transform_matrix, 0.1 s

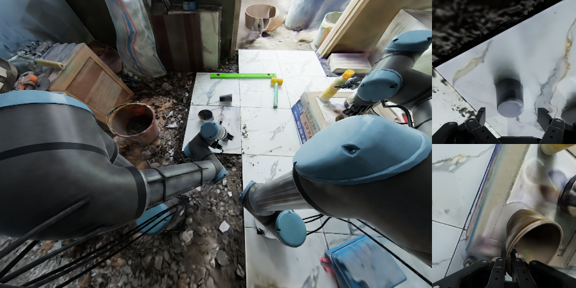R 466 -597 281, -12 -35 -93, 40 -87 28, 8. L 467 -9 76, 45 -22 -87, 44 90 0, 82. Camera 80 14 758, 42 4 -91, 6 -100 -1
right matrix: 0.910 0.397 -0.121 0.466 0.334 -0.873 -0.354 -0.597 -0.246 0.282 -0.927 0.281; gripper: 0.008
left matrix: -0.778 0.442 0.446 0.467 0.383 0.897 -0.222 -0.009 -0.498 -0.002 -0.867 0.076; gripper: 0.082

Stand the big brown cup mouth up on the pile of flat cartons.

right matrix: 0.889 0.445 -0.110 0.466 0.383 -0.853 -0.355 -0.597 -0.252 0.273 -0.928 0.258; gripper: 0.000
left matrix: -0.779 0.442 0.445 0.467 0.381 0.897 -0.223 -0.009 -0.498 -0.004 -0.867 0.076
